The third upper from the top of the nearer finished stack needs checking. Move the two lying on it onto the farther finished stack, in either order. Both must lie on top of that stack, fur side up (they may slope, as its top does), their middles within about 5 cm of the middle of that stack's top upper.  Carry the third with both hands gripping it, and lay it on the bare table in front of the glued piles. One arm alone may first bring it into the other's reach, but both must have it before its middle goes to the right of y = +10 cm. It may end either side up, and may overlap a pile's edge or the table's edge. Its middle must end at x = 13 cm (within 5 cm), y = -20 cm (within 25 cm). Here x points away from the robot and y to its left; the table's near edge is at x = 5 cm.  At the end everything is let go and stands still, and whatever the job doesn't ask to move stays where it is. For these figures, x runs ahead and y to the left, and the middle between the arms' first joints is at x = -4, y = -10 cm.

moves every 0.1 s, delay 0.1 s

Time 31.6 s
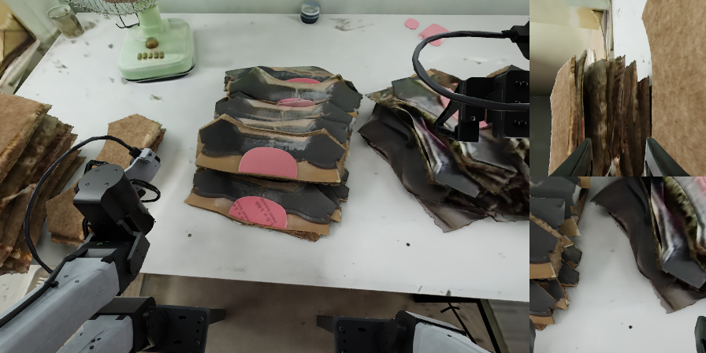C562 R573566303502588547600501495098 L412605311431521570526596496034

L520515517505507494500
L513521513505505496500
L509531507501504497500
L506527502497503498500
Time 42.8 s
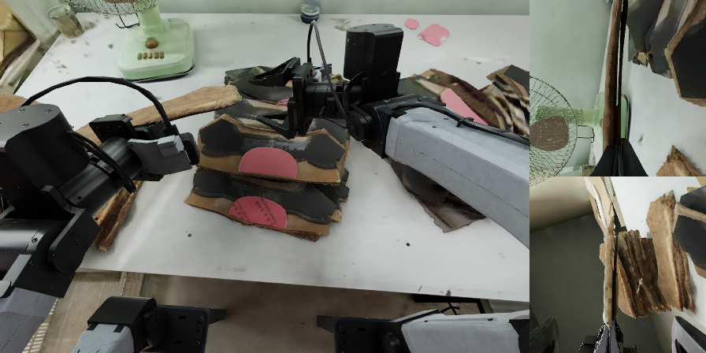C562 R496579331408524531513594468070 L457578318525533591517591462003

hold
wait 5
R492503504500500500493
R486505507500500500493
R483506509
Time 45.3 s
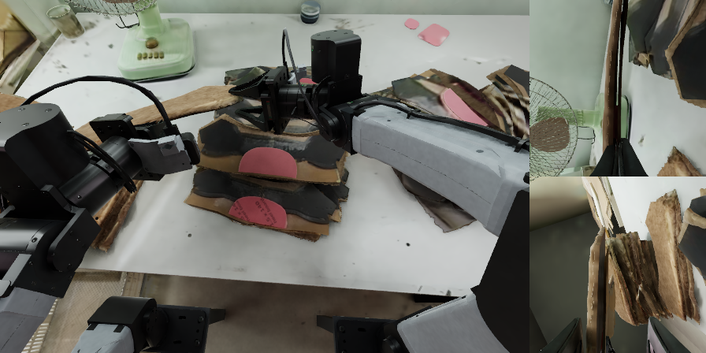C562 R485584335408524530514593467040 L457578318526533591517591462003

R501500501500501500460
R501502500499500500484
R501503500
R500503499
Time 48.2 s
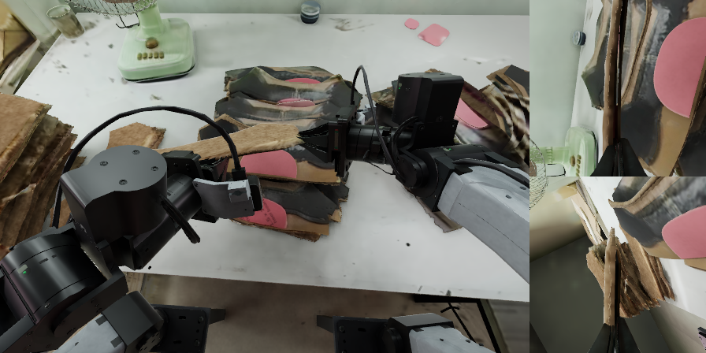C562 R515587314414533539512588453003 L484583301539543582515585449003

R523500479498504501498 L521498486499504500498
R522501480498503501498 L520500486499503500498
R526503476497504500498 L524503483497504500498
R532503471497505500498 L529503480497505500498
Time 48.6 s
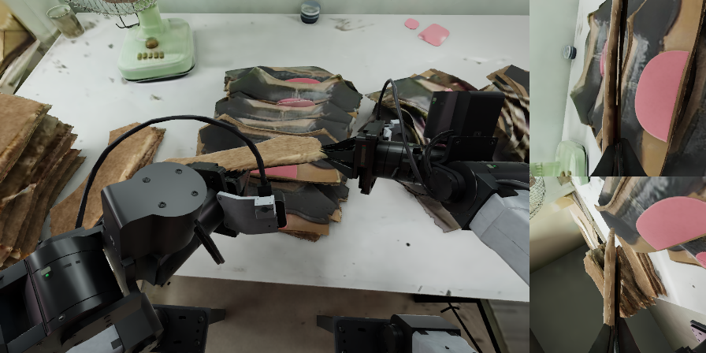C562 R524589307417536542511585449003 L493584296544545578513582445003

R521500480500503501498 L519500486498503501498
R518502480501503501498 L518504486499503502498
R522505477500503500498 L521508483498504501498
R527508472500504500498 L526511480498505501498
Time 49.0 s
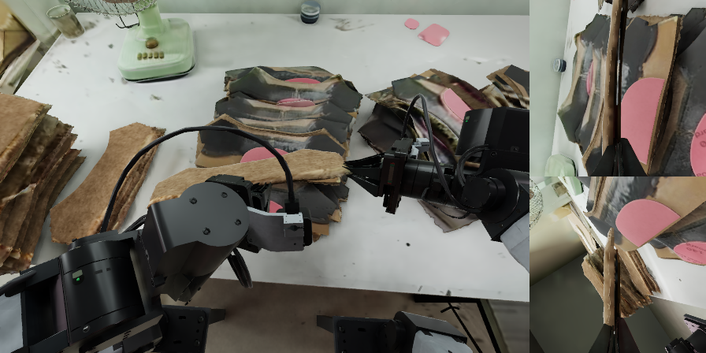C562 R533591300419538544508582444003 L502586291548548574511580441003

R526510473502504500498 L525514480499505501498
R524512474504503499498 L523516480500505502498
R520514476504503499498 L519519482500504502498
R518521477505502499498 L516526481500504502497
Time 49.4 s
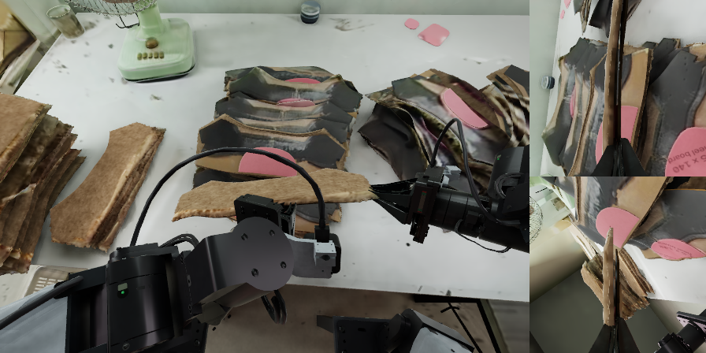C562 R543594291422540548504580441002 L511589284553549569508579439003

R517526475504502499498 L514532480500504502497
R514527476504502498498 L512533481499503502497
R512529477505501497498 L510535481500503502497
R512533476504502497498 L509539480500503502497
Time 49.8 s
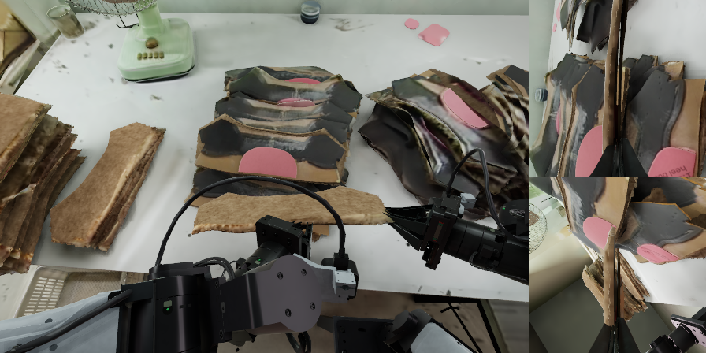C562 R550601284424537553500581442003 L518597278556548567505579439003

R509530478503501497498 L507537482500503502497
R505530482504500497498 L503536486500502502497
R502527487505499497498 L500534489501501502497
R499527489504499497498 L498534491501500502497
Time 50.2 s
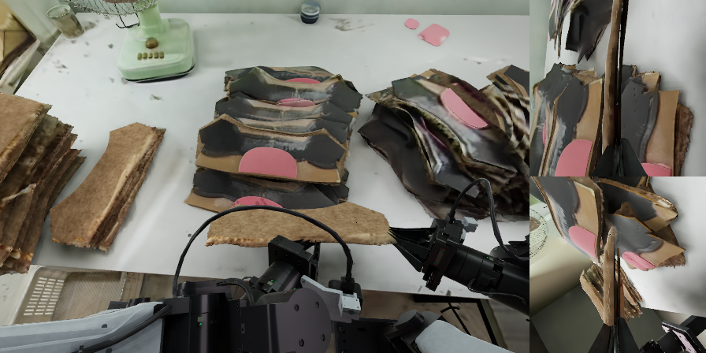C562 R554610278426535557497583445003 L522606273558547567502581441003

R498518492503499497498 L496525494
R497515494502499497498 L495522495500500502497
R496515495502499497498 L494522496501500502498
R496516495502499498498 L494523496
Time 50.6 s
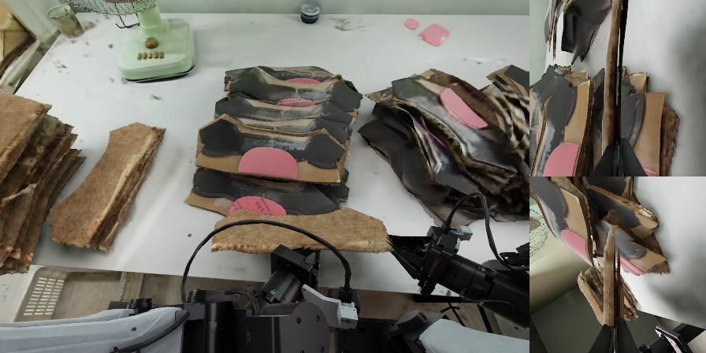C562 R555616277426534558497585448002 L522611272558545568502582443003

R495514495 L494521496
R495513495502499498498 L494519497501500502498
R496512495 L494519497
R496512495502499498498 L494518497
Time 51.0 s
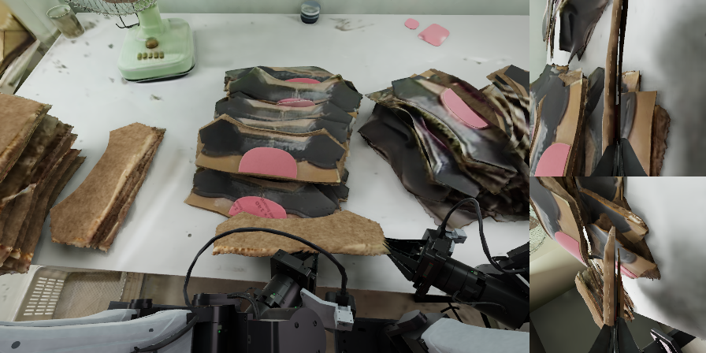C562 R555619276426533559498586449002 L522615271558544569503583445003

R495511495 L494517497500500503498
R495509495 L494514498
R495506496 L494512498
R495505496 L494511498
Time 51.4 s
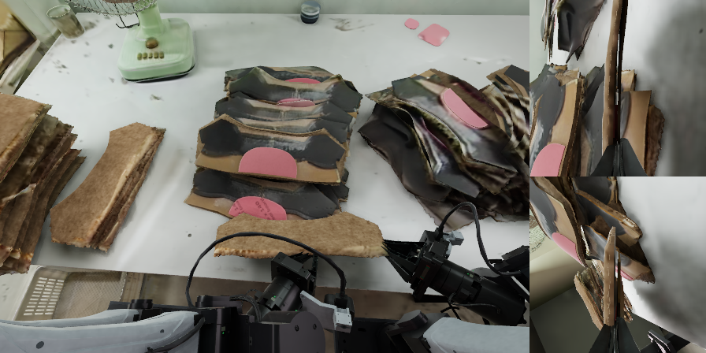C562 R555621276426532560498587451002 L522617271558543569503584446003

R495505496 L493510498
R495505496 L493510498
R495504496 L494510498
R496504496 L494509498
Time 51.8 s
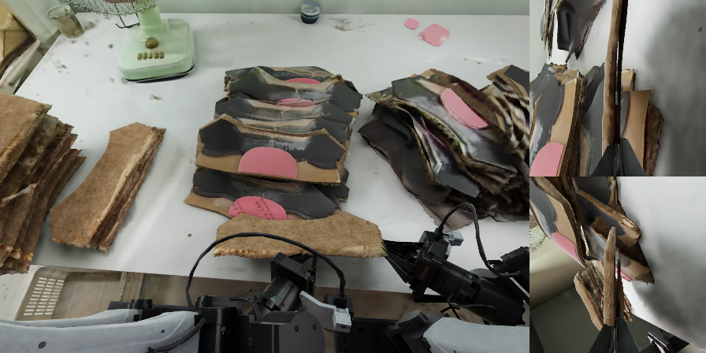C562 R555621276426531560498588452002 L522617271558543570503584446003

R497503497 L495508499
R498502497 L496507499
R498502498 L496507499
R498502498 L496506499
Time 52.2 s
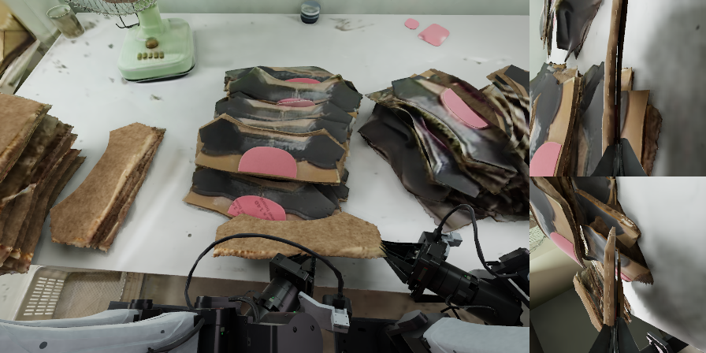C562 R554622276427531560498588452002 L522618271558543570503584446003

R499502498 L497505500
R499501498 L497504500
R499501498 L497504500
R499501499 L498504500
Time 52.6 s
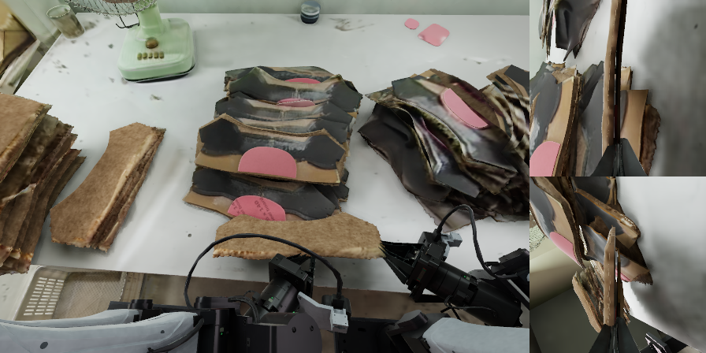C562 R554622275427532561499588453002 L521618271558543569503584446003

R499502499 L498504500
R499501499 L498503500
L498503500
L498503500
L498503500
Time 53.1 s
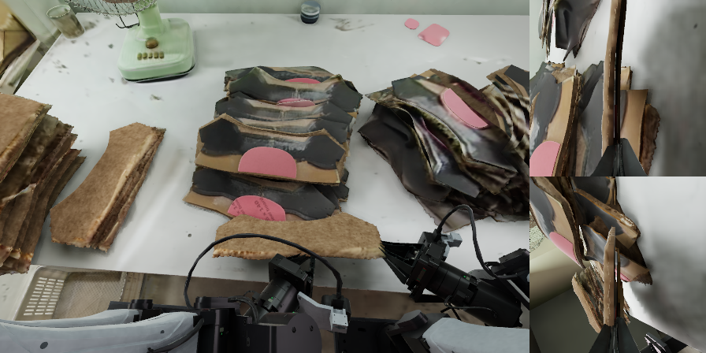C562 R554622275427532561499588452002 L521618270558543569503584446003

L498503500
L499503499
L499502499
L499502500
hold
hold
L500502499
L500502499
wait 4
R500501499499499500514 L499504499500501501514
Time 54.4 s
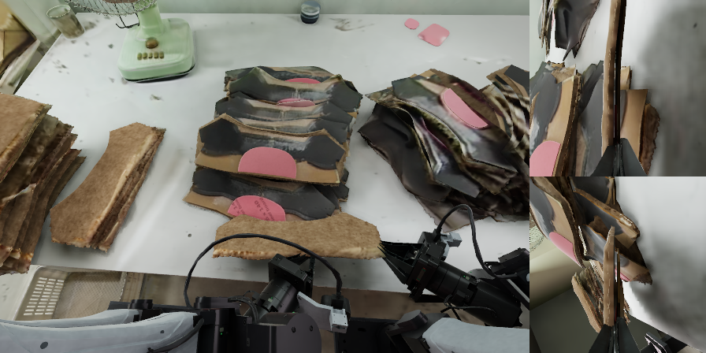C562 R554622275427532560499588452003 L521619270558543569503584446003

R500501499499499500512 L499506499500501501512
R503499500501501501526 L499507499501500500524
R508493506504506503517 L508495501502499494516
R513490504505507503509 L509495501503498493508
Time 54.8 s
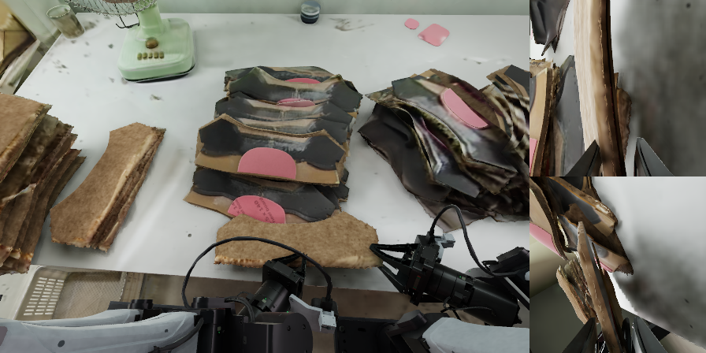C562 R552625272423538552506585447027 L518626269556549567495582444025

R518489502506507503500 L508498499503498494500
R525488500507507501500 L505496496503498494500
R528487498508506500500 L502495495503498494500
R527482498508506499500 L497492491503497494500
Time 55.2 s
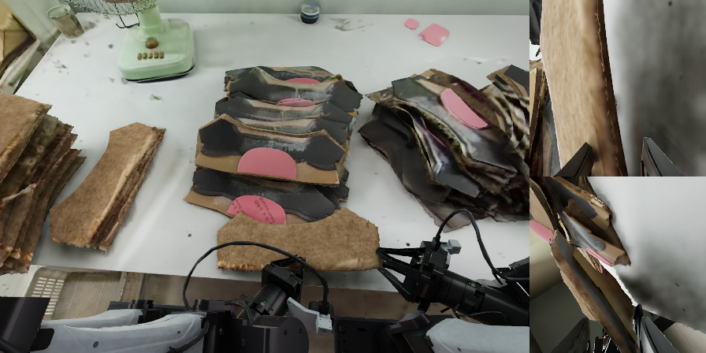C562 R554624270422536552502584445032 L518630268557548567496583444030

R526478500509506498500 L492491486502497496500
R522471502508507498500 L490478485502497496500
R519469503508507497500 L495456488503495489500
R516475505508507496500 L502450493503494486500
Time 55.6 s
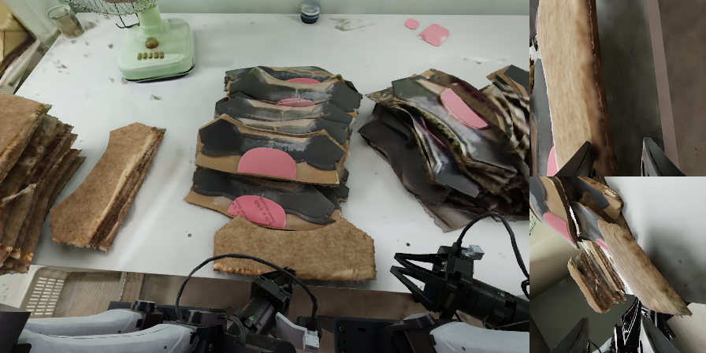C562 R560617266421533552500584446032 L511633262555553565488582444030

R514483507507507496500 L510449498503493484500
R513487509506507497500 L515451500502494485500
R512488510506508498500 L520450500502495484500
R512488510506508498500 L521451499502496484500
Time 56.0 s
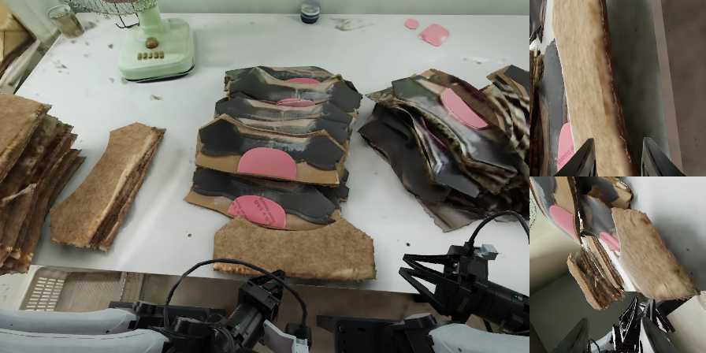C562 R561613265421535551503585447032 L507628260554553566488582444030

R511488510506509498500 L520454499503496486500
R512488511506509498500 L519455499503496486500
R512488511506509499500 L519454499503496486500
R512491511506509499500 L519454500503496486500
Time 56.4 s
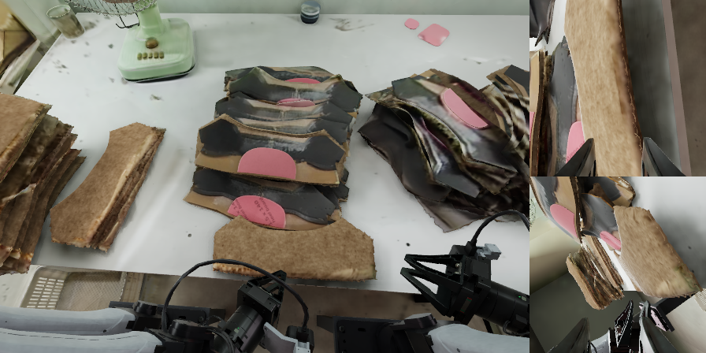C562 R561612264421535551504585447032 L507625260554552566489582444030

R512491511506509499500 L519457500502497486500
R512491511506509499500 L519460501502497486500
R512491511506509499500 L518463501502497486500
R510492511506508499500 L518464501503497487500
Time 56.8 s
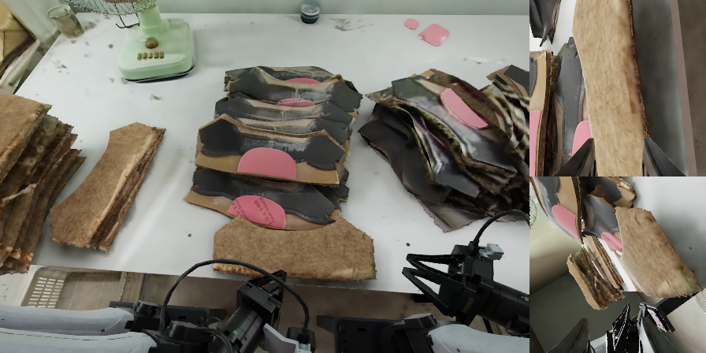C562 R562612265422535552503585448032 L507623259554552566490582444030

R507494510505507500500 L518464501503497487500
R505496508503505500500 L518465501503497487500
R504497505502504500500 L515469500502497489500
R502498503 L509479500502498493500
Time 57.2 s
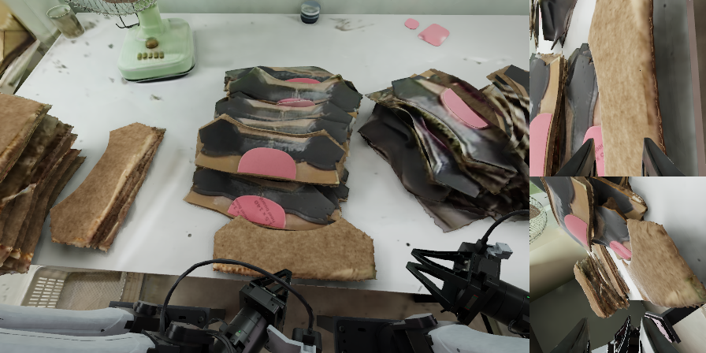C562 R563611266425533557501587451032 L509619259556548567496583444030

L505489501501499497500
L502496501
L502498500
hold
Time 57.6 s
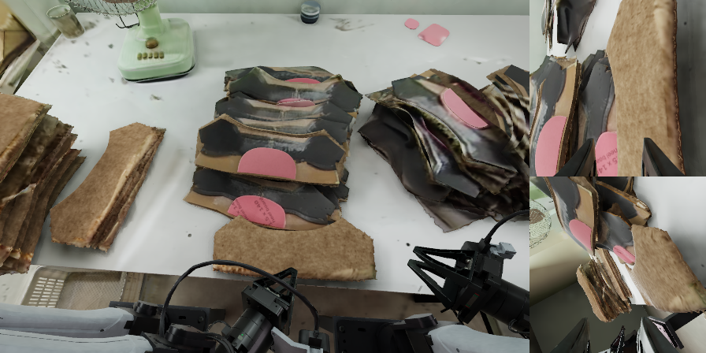C562 R564610267426533559500588452032 L511614259558544569501584446030

hold
hold
hold
hold
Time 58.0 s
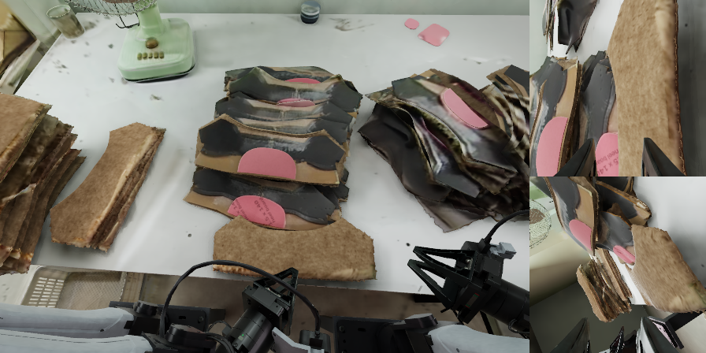C562 R564610267426533559500588452032 L512614259558544569501584446030

hold
hold
hold
hold
